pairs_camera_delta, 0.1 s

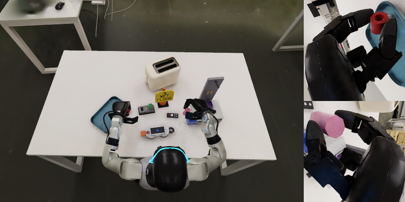R 195 57 998, -46 40 79, -25 -91 32, 27, tips 5 67 131, 3 103 127, -40 45 61. L -144 61 1077, 21 26 94, -21 95 -22, 23, tips -2 -72 130, -2 -99 133, -41 -42 56. Camera 1046, 0 -50 -87

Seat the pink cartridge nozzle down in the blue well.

R: position x=+33 y=+5 z=+17 rotation rx=-5.7 ry=+7.1 rz=+3.1 grip=-27 | L: position x=-39 y=-14 z=+17 rotation rx=+1.0 ry=-11.3 rz=+1.3 grip=-23 thumb thumb_x=+0 thumb_y=+0 thumb_z=+0 index index_x=+0 index_y=+0 index_z=+0
